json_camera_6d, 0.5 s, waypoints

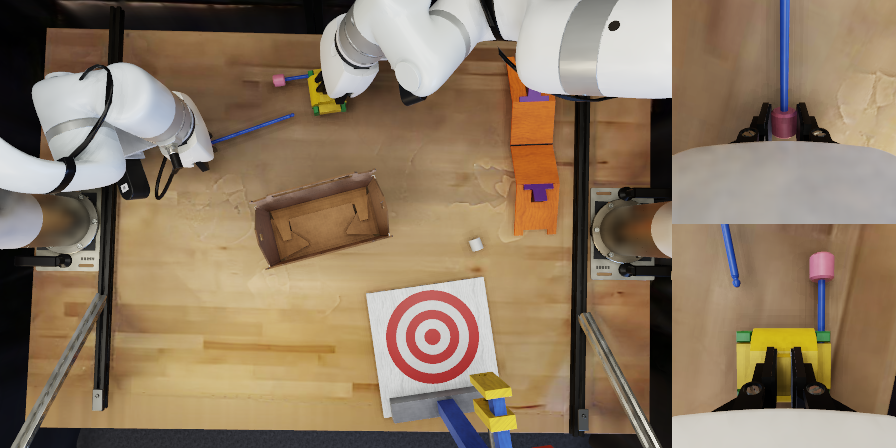R -20 -255 798, -34 8 94, -15 -99 3, 10. L -244 -149 818, 4 2 100, 34 94 -3, 21. Camera 860, 0 -3 -100
{"right": {"position": [-0.020, -0.255, 0.798], "rotation": [-0.928, 0.132, -0.348, -0.150, -0.988, 0.026], "gripper": 0.010}, "left": {"position": [-0.244, -0.149, 0.818], "rotation": [0.941, -0.337, -0.030, 0.336, 0.941, -0.035], "gripper": 0.021}}

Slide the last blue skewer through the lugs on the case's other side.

{"right": {"position": [-0.020, -0.256, 0.798], "rotation": [-0.928, 0.131, -0.348, -0.150, -0.988, 0.026], "gripper": 0.000}, "left": {"position": [-0.232, -0.188, 0.835], "rotation": [0.988, -0.150, -0.041, 0.149, 0.988, -0.030], "gripper": 0.000}}
